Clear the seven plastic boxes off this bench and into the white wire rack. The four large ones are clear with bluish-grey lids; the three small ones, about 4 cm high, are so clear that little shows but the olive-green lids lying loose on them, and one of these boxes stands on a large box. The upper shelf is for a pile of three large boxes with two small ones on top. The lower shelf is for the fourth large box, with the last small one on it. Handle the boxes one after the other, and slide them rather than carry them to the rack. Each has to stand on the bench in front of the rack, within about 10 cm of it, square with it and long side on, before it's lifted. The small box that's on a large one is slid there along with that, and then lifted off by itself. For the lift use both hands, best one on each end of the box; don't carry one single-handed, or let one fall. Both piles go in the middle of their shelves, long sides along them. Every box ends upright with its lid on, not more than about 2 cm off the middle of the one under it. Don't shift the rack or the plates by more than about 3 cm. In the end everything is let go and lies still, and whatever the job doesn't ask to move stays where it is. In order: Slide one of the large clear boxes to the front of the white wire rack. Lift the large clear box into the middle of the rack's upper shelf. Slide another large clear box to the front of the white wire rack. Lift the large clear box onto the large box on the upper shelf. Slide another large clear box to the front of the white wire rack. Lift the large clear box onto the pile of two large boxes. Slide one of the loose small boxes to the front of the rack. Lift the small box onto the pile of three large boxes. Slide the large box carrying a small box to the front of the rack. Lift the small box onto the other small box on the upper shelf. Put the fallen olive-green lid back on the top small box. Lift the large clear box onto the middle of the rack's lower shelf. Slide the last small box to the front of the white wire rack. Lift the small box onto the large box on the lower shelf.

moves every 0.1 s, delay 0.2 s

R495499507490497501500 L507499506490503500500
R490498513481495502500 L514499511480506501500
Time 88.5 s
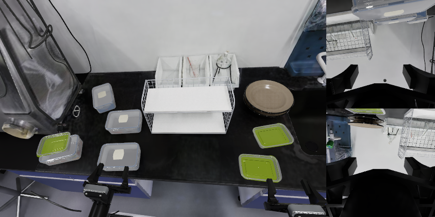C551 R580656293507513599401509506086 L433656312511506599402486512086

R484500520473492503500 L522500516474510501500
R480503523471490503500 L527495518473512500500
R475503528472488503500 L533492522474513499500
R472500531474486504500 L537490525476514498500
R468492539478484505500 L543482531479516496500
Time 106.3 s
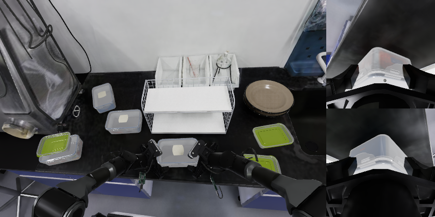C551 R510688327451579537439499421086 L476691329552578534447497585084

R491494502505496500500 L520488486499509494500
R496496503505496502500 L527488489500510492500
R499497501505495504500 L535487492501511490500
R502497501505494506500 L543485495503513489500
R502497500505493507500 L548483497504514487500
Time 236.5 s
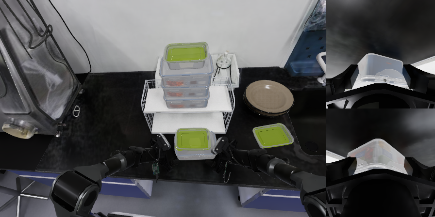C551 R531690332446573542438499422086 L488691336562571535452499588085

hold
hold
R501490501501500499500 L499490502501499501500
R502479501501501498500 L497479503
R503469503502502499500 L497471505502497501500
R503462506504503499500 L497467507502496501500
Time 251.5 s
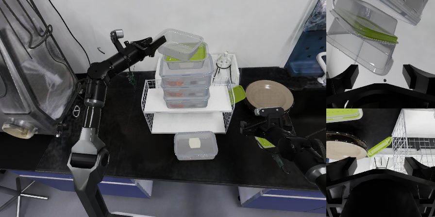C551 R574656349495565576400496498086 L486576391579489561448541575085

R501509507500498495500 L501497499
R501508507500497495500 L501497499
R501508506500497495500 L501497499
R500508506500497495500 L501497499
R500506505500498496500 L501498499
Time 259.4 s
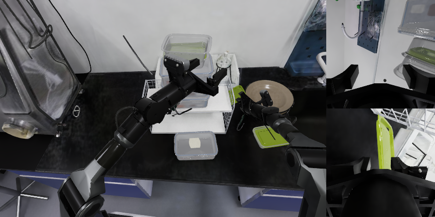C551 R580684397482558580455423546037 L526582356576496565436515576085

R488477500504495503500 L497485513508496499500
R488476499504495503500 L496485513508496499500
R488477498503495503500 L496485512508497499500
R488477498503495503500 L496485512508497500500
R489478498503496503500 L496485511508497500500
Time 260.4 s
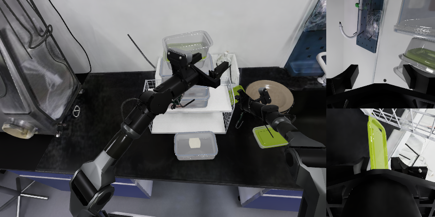C551 R577680398478555581456421542037 L527582362576496565437515576085

L493485500508496499500
L492487496507496499500
L489491484505497500500
L486493473503499500500
L477494475502499500500
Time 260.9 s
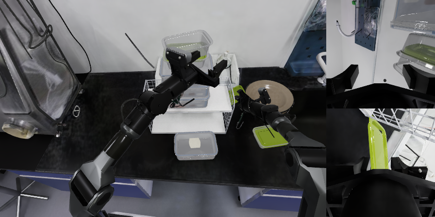C551 R577680398478555580455421542037 L525581362574494567434512574085

L468495485502499500500
L462499496501499501500
L460502503500499502500
L462505504498500503500
L464507503497502503500
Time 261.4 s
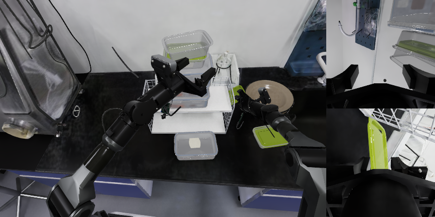C551 R577680398478555580455421542037 L513580356574495567434513574085

L465508502497503502500
L466508501497503502500
L466505498498504501500
L466502496497505500500
L466500494498505499500
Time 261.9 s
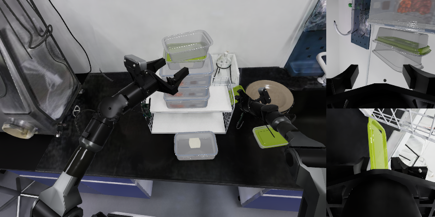C551 R577680398478555580455421542037 L493579358573496568433514573085

L467499493498505499500
L482502494498505499500
L496505495498506500500
L506508496497506500500
L508510497496505500500
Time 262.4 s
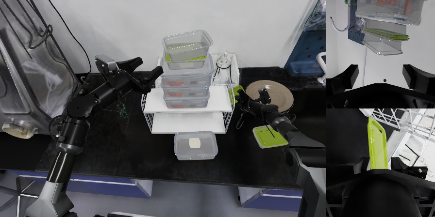C551 R577680398478555580455421542037 L481576358573494568433514573085

L508509498496505499500
L508509498496505499500
L507508499497504500500
L505507500498503500500
L503505502
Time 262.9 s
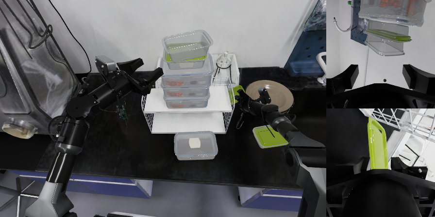C551 R577680398478555580455421542037 L482577356575495566435515575085

L502504503
L501503502
hold
hold
hold
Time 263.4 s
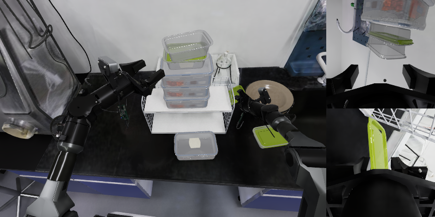C551 R577680398478555580455421542037 L482579357576496565437516576085

hold
R502508501500502499500
R505514502499503498500
R505518502498503498500
R506521502497504498500
R503517503498503498500
R502511504
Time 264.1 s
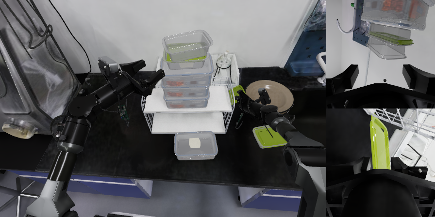C551 R579683399481557580455422544037 L482579357576496565437516576085

R500509507
R500509510
R500510512
R500511512500501499500
R499510511
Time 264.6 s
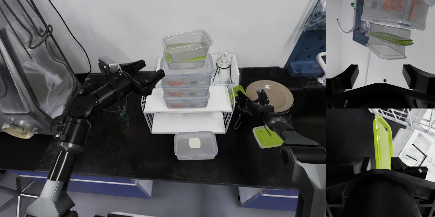C551 R579685402482557580455423545037 L482579357576496565437516576085

R499509511
R500507508
R501505505500502499500
R501502503
R501499502
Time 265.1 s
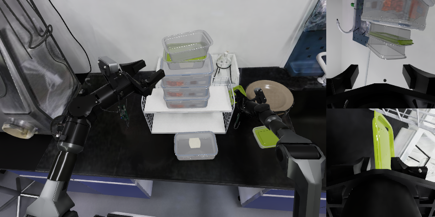C551 R578688406482557580455423545037 L482579357576496565437516576085

R502493503502501498490
R503489504502502498490
R503485506502502498489
R503482506503502498493
R503480506503502498490
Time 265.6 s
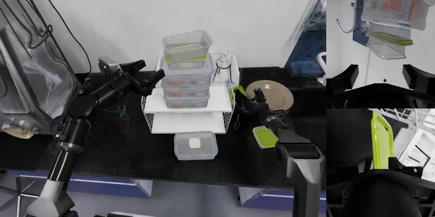C551 R578687407483557580455423545024 L482579357576496565437516576085

R502478506503502498493
R502480505503502499500
R503484504503502499500
R503487503504501498494
R504487503504502498494
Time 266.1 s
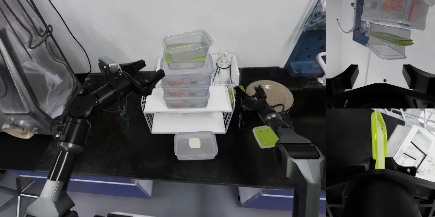C551 R578684408484557580455423546015 L482579357576496565437516576085

R502489502503501498488
R501492501502501500491
R499496500501499499500
R498501499500498498500
R499502499500497497500
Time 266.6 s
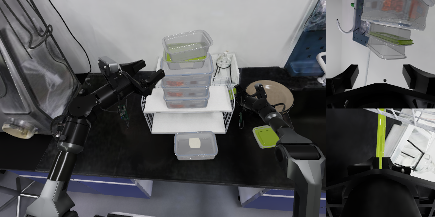C551 R577682408483556581459422546004 L482579357576496565437516576085

R499502499500498496497
R499503499500498496497
R499503499500498496497
R499503499500498496497
R499503499500498495497
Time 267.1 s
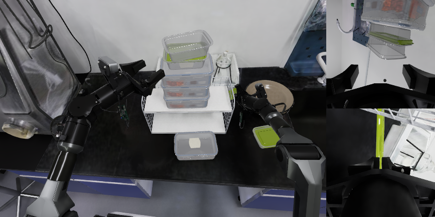C551 R577681408482557580459421546003 L482579357576496565437516576085

R499503499501498496497
R499503499500498496497
R500503500500498497497
R500503500
R500503500
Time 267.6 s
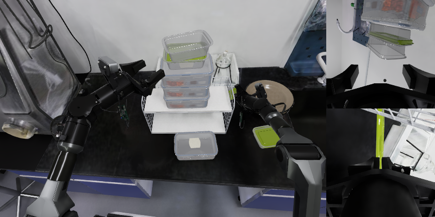C551 R577681408482557580457422546003 L482579357576496565437516576085

R500503500
R500503500
R498498500499503501497
R497494501497507503497
R496490502496510507497
R495488502495512510497
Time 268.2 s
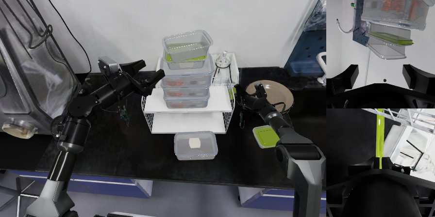C551 R577680408485558580457423548003 L482579357576496565437516576085

R495486501495513512497
R495484501495514513497
R496483502495515513498
R497482503496517515498
R499480503496518515498
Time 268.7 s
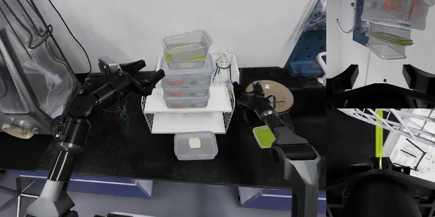C551 R573679407489565575465426558003 L482579357576496565437516576085

R500479504497519515498
R500477504498519515498
R500476505499519515498
R504474504500515511498
R509474503502512508498
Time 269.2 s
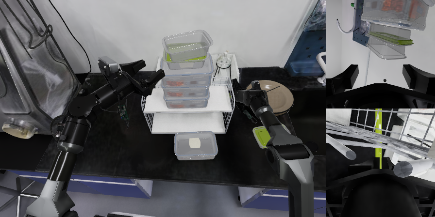C551 R571676406495572569484431571003 L482579357576496565437516576085

R512473503503509505498
R514472503504507503498
R515468503504506503498
R516468502504506502498
R518467502505505502498
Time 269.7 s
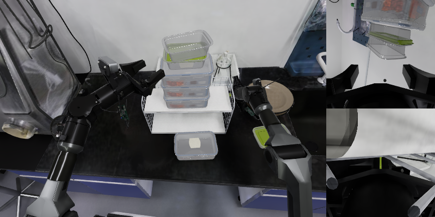C551 R572672404497574567485434573003 L482579357576496565437516576085

R520468502505506501498
R521466501505507502498
R521465501506508504498
R522467499506509507498
R523468499507510509498
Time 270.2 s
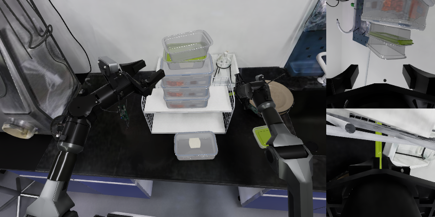C551 R576668403500576565480436574003 L482579357576496565437516576085

R525469497507512511498
R526471495507514513498
R529469493507516515498
R532467492507517517498
R533466492508518517498
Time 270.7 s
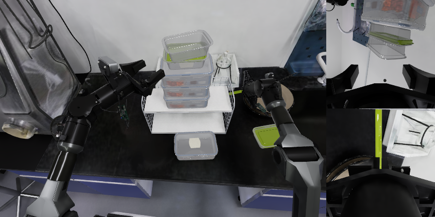C551 R585662399501575566491435575003 L482579357576496565437516576085

R534467492508518518498
R533467492508518518498
R533467492508518518498
R526466490511513515498
R519466488514508512498
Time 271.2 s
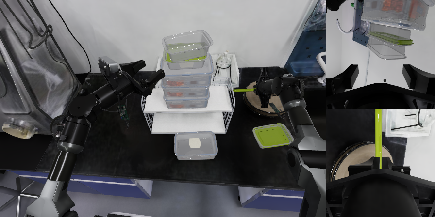C551 R595655394501574568509433573003 L482579357576496565437516576085

R511464487518502508498
R508462488522499505498
R507462487522498503498
R508463487522498503498
R506462486521498504498
